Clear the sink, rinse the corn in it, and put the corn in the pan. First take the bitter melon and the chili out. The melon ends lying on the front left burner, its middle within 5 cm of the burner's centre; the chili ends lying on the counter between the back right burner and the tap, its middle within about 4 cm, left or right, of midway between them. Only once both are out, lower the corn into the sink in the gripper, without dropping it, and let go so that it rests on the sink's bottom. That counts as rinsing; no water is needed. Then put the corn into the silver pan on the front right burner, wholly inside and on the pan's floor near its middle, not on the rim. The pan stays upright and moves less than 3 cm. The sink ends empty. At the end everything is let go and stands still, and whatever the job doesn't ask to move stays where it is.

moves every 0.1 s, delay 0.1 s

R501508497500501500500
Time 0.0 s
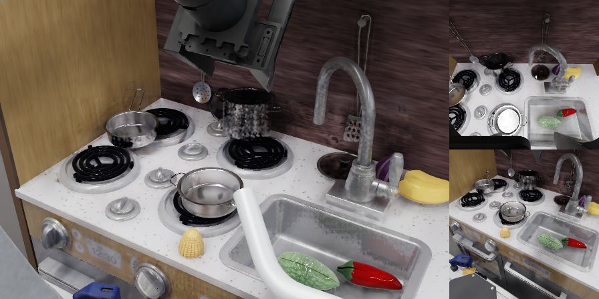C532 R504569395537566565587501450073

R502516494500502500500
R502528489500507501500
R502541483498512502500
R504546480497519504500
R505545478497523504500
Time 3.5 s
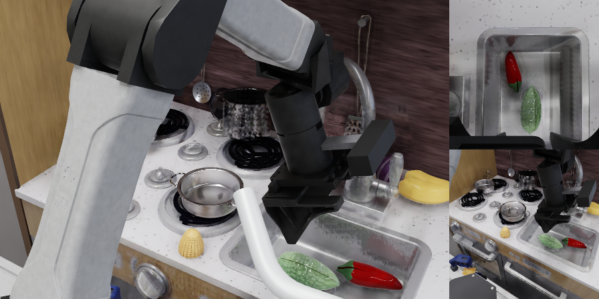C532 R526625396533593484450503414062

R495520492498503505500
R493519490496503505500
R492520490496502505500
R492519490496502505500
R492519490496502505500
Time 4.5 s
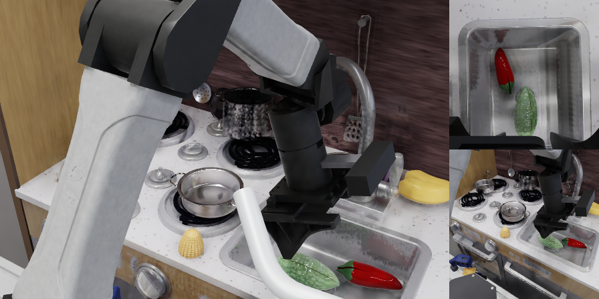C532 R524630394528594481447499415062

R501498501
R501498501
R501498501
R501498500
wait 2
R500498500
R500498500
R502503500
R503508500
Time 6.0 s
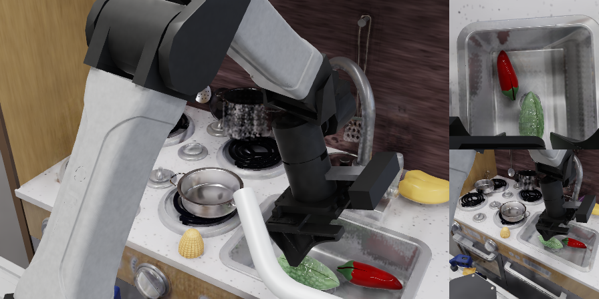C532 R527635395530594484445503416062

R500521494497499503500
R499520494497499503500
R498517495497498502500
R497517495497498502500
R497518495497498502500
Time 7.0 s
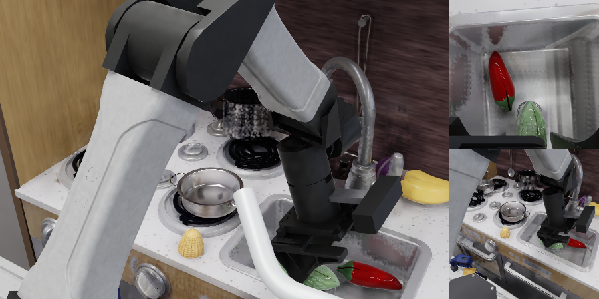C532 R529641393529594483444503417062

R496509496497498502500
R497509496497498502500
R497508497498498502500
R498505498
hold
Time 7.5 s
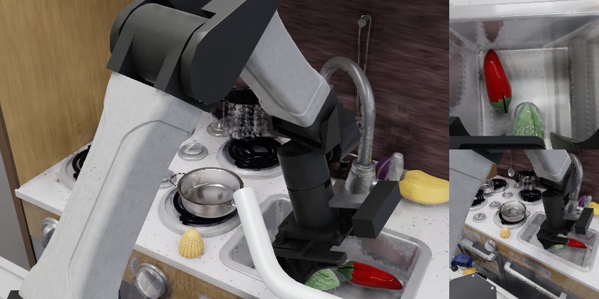C532 R528643393528594482446500416062

hold
hold
R500501500500500500460
R500501500500500500460
R500500500500500500460
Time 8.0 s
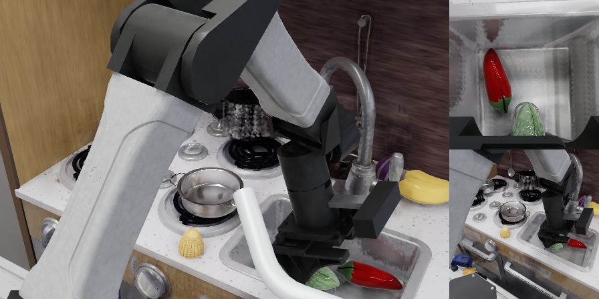C532 R528644393528594482446500416043

R499500500500500500462
R500500500500500500462
R500500500500500500462
R505482508503500498490
R510464515506500495490
R509450516507497495490
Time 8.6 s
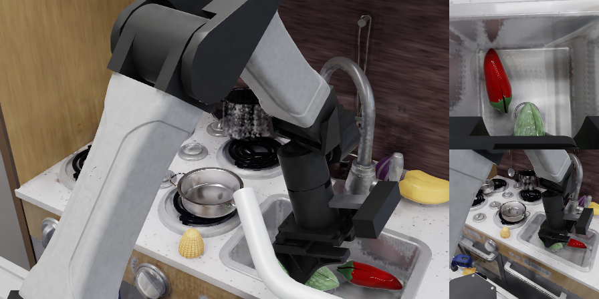C532 R528644392528594482446499416039

R509436517508494494490
R505421519510487494490
R501414519511482495490
R492417521511477496490
R484424522511475496490
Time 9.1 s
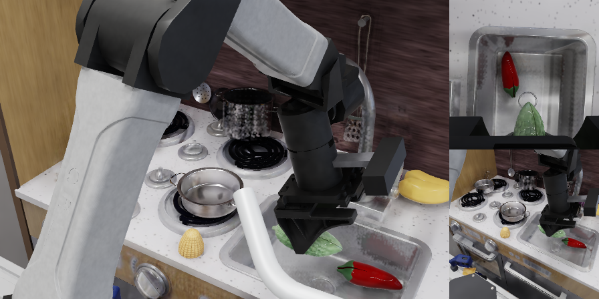C532 R527626393529595488456503410039

R475438525509475497490
R467448527508476498490
R469456527508479498490
R468462526508482497490
R467465527508483497490
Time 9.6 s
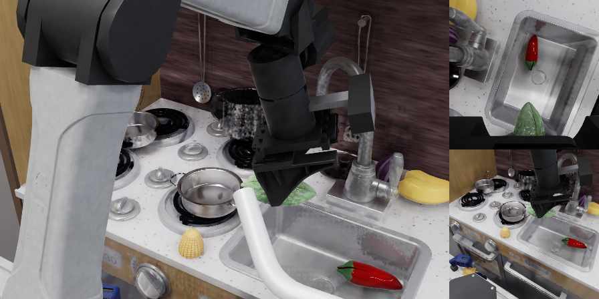C532 R516612400529596502483507402039

R463467528508484497490
R472471521507488497490
R472475521506489497490
R470478522506489498490
R465481526506488498490
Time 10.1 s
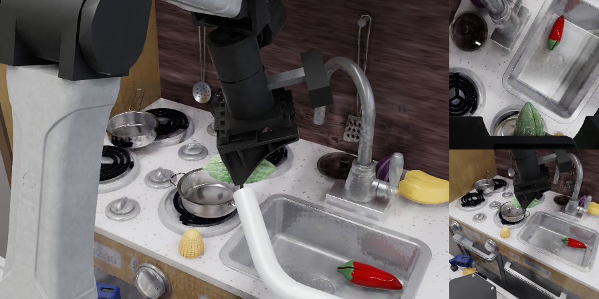C532 R503609407528596509501509400039

R471481523506490498490
R472484524506491498490
R470486526506491498490
R465488530506489498490
R472489527506491498490
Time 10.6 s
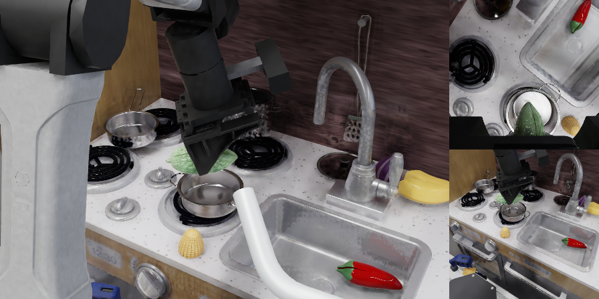C532 R489609413526596514516510402039

R473492527506492498490
R470492527506492498490
R465492531506491499490
R471491526505493499490
R472492526506493499490
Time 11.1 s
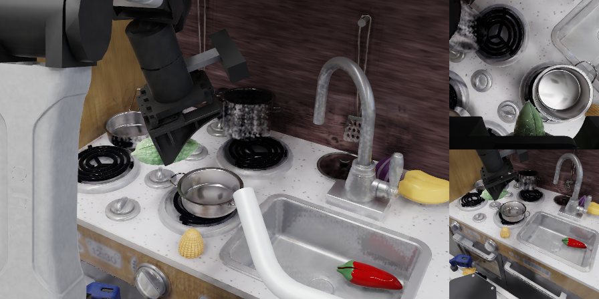C532 R476610421524595520530512405039

R469492528506492499490
R465493531506491499490
R470492526506493499490
R470494525506493499490
R468495527506492499490
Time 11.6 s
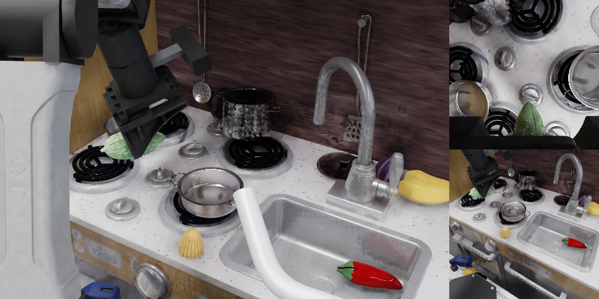C532 R464612428521595524541514410039

R466497530506491499490
R471496524505493500490
R476498521505494500490
R481499520506495500490
R482500520505495500490
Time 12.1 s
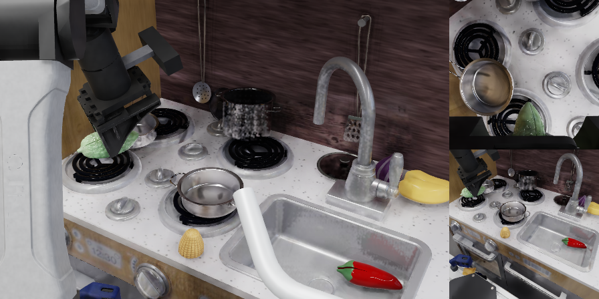C532 R454616435519594529550516415039

R484499515504495499490
R487499511503496499490
R491498508503498499490
R494498506
R494500505502499500490
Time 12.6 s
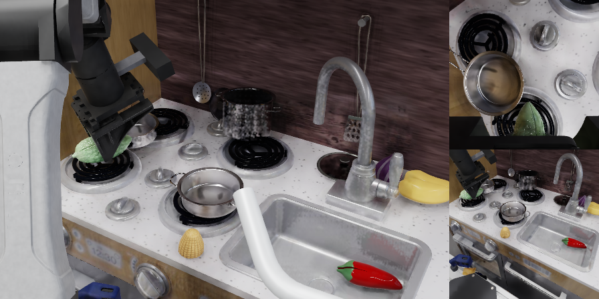C532 R451619438518594530553517417039

R494503501
R494506499499499499490
R494508497
R495506497
R495502498
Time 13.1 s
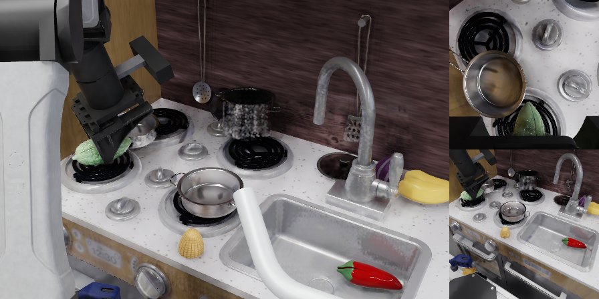C532 R450621438518594530553517417039

R496500500
R496499501
R496499501
R496499501
R496499501
R498499501
hold
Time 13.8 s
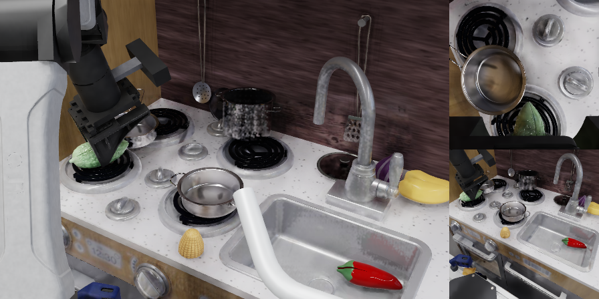C532 R449622437517594530554517417039

R502499501
R502499501
R502499501
hold
hold
hold
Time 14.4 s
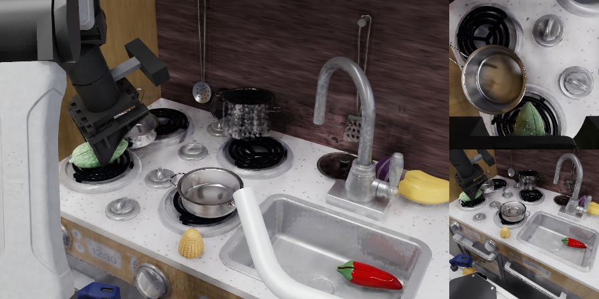C532 R449622437518594530554516417039

R500499501500500500518
R500499501500500501518
R500499501500500501517
hold
hold
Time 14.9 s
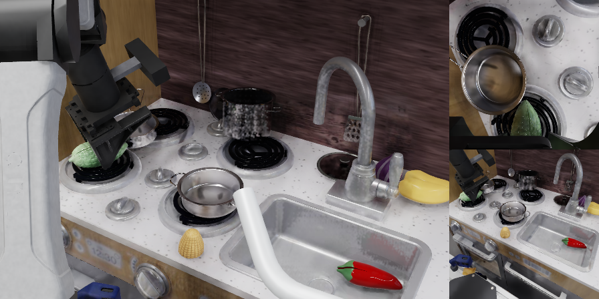C532 R449622437518594530554516417056

hold
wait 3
R498499501
R498498501
hold
hold
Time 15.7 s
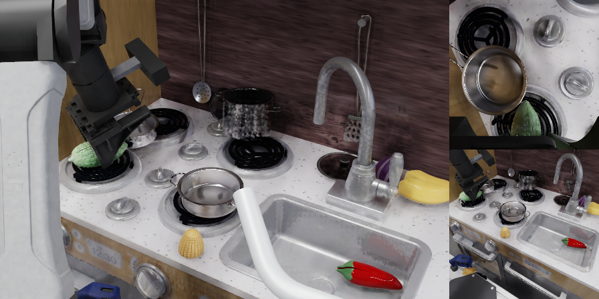C532 R449622438518593530554516417054

hold
R500485499502500500500
R501469499504500500500
R512459495505504498500
R521449493508507496500
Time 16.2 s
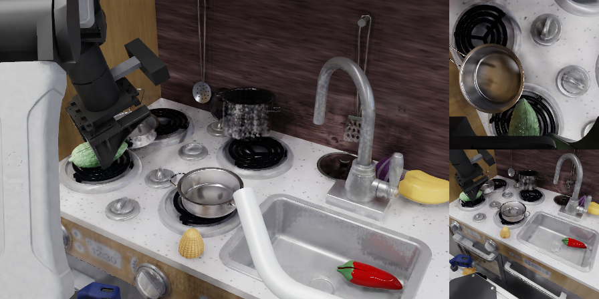C532 R449621436518594528554514417054

R532449491510510495500
R544458488509513492500
R551472481506515491500
R538487482502511492500
R536491481502511492500
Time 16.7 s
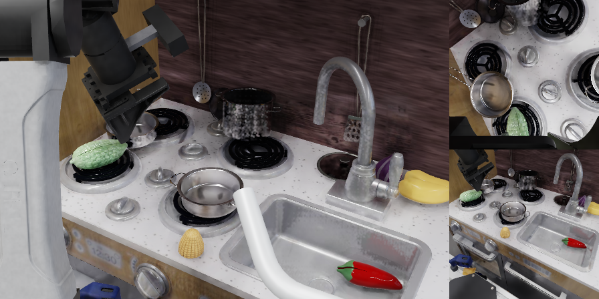C532 R460608433526591533546519413054

R538489480503512491500
R546485478504514490500
R539483484505512492500
R539485483505512491500
R540489481504512491500
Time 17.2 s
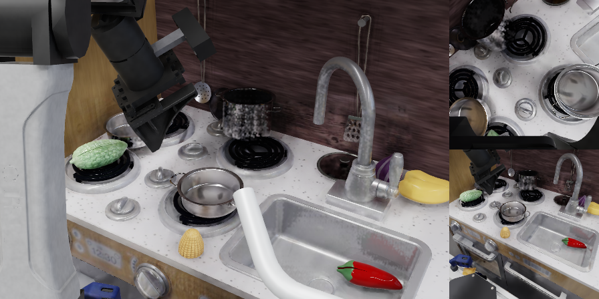C532 R472607427535589529537515408055

R546491476503513490500
R538491481503511491500
R537491480503511491496
R539492479503511490500
R545493475502513490500
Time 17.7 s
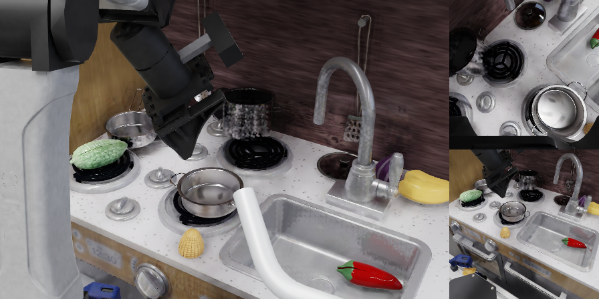C532 R486607421546585525526514404051

R537492478502511491500
R536494478501510491500
R537497477501511491500
R543500474500512490500
R535498477500510491500
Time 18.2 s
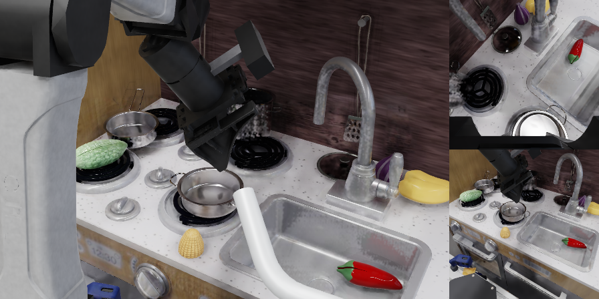C532 R500609415555582518513512402050

R533501476499510491500
R534505476498510491500
R539510472497511491500
R533509474496509492500
R532514472495509492500
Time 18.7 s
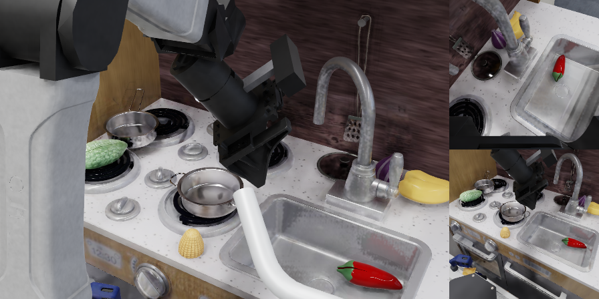C532 R513612409563577510501513401050

R534518472494510492500
R538523468493512492500
R529519471493509494500
R527519472493509494500
R529519474493509493500
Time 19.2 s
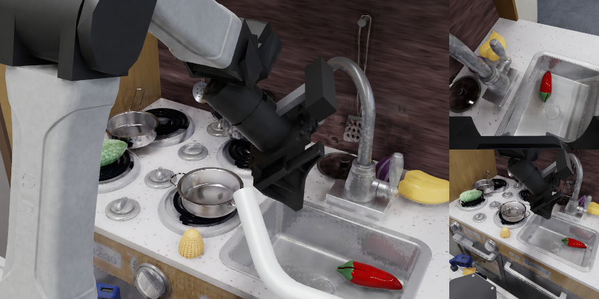C532 R526617403569572501489512401050

R532522472493510493500
R526520471493508494500
R520518474493507495500
R516516478494505496500
R514517479494505496500
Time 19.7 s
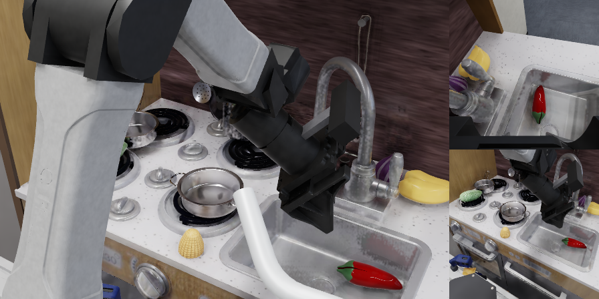C532 R536623399574567492480511403050

R512515480494504497500
R509514480494504498500
R506511482494503498500
R505510483495503498500
R505510485496502498500
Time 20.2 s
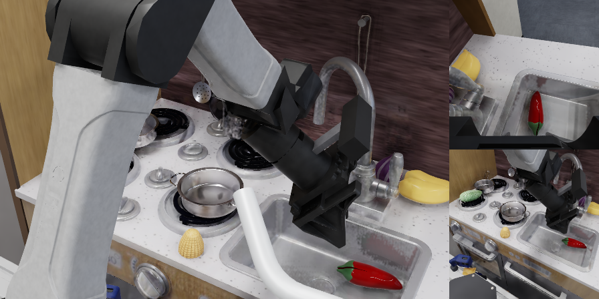C532 R540627396575566488476509403050

R505512485496502498500
R504514483495502499500
R502513483494502499500
R500509484495502499500
R500506485495502499500
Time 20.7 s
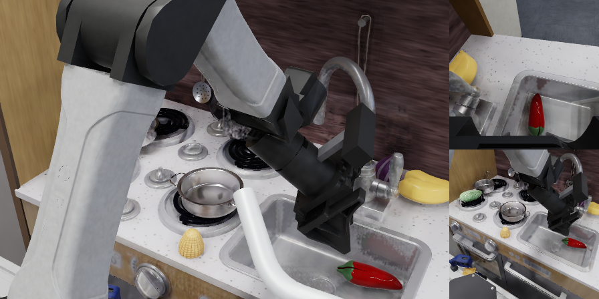C532 R542629396575565488476510404050

R500505486496502499500
R500505486496502499500
R500505486496502499500
R500504488496501499500
R501501493
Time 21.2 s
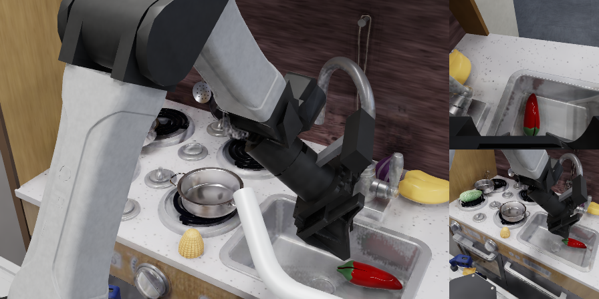C532 R542630394575564485475507404050

R501500497
hold
hold
hold
R502505500
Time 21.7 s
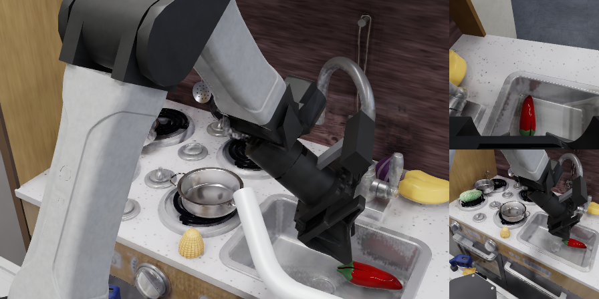C532 R542631392576563484474506403050

R504510499
R507519497
R507524496
R505522496
R503518498
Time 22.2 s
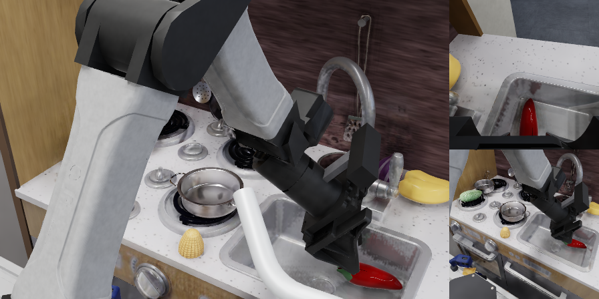C532 R546636392576562483474507404050

R504514500
R503513501
R502512501
R501510502
R501509503
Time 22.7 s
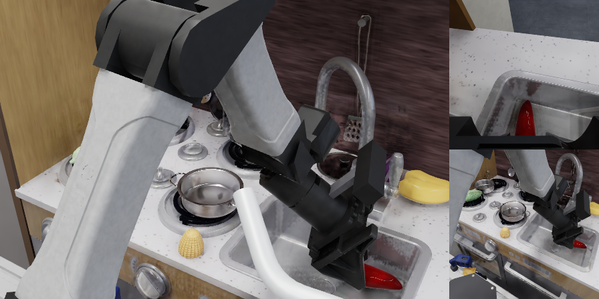C532 R548641390576562482473505404050

R501509503
R501510503
R500509503501498502500
R499507504501498502500
R498505504501498503500
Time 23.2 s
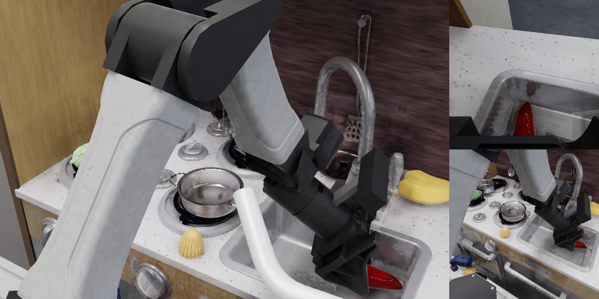C532 R549643390577562482473505404050

R497504504501498503500
R497503504502498502500
R497503504502498502500
R498503503
R498502503
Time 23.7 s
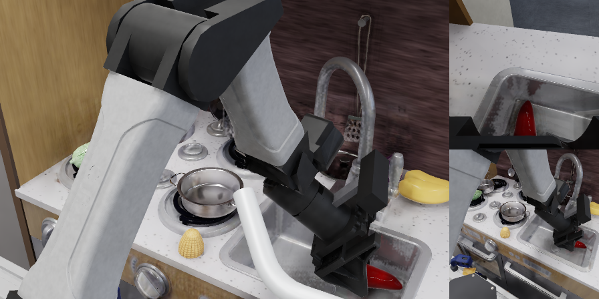C532 R549644390576562483474506403050

R499501502
hold
hold
hold
R500500500500501500460
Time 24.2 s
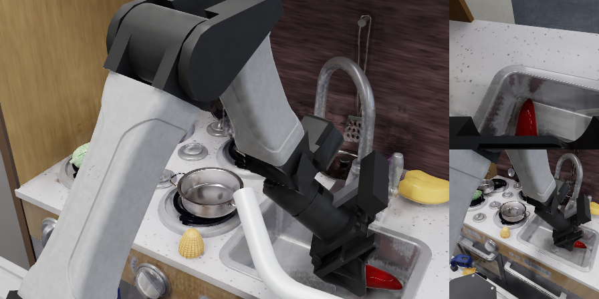C532 R548644391576563484475506403050

R500500500500501500460
R501499500500501500465
R501499500500501500472
R501499500500500500472
R501499500500500500472
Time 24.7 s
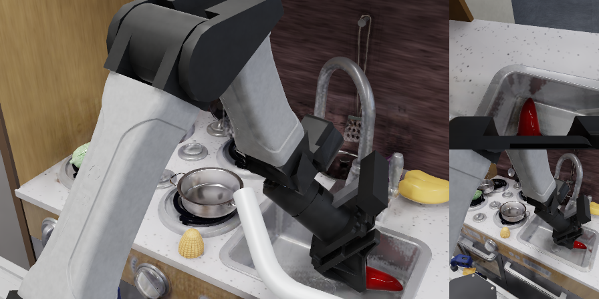C532 R548644391576564484475506403029

R501484505502500498490
R502468510504500497490
R496453518505499496490
R494439528508499494490
R485430543511497493490
R490441539511498492490
R483445538510497493490
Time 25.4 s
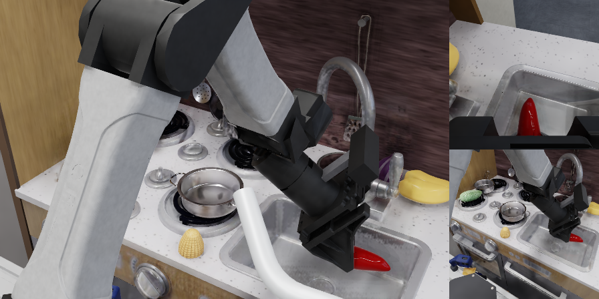C532 R542634394574566485478503403029

R479456534507498495490
R478459537506498496490
R479459544507497495490
R484463547507497494490
R487470547506498495490
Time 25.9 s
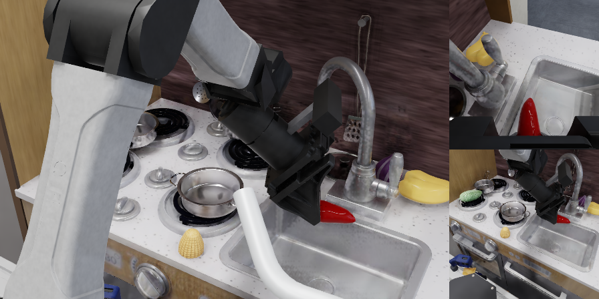C532 R532624406574567490485502401029

R488479546504498496490
R493488545503497496490
R498492545503496496490
R502492540502497496490
R504498531502497496490
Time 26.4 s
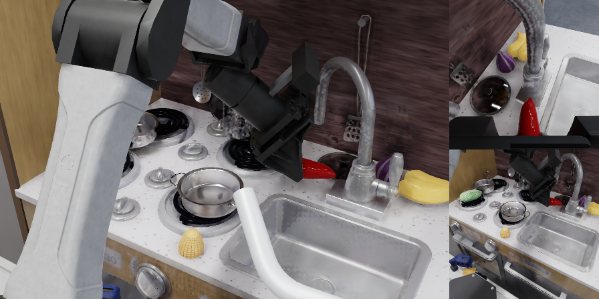C532 R528620424575566496490505401029

R504502525502497496490
R504505519501497496490
R503505513500498497490
R501502508499498497490
R500500506500498497490
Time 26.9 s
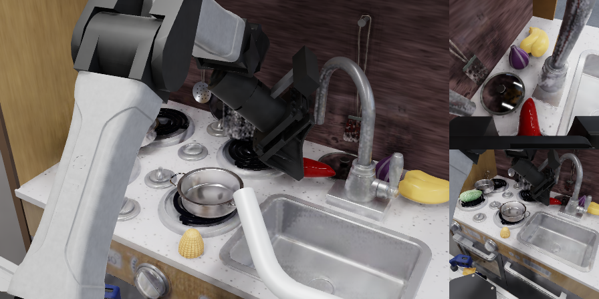C532 R529625430576565497492505400029

R500499506500498497490
R500501504499499497490
R499504501498499498490
R499505501498499498490
R499502502
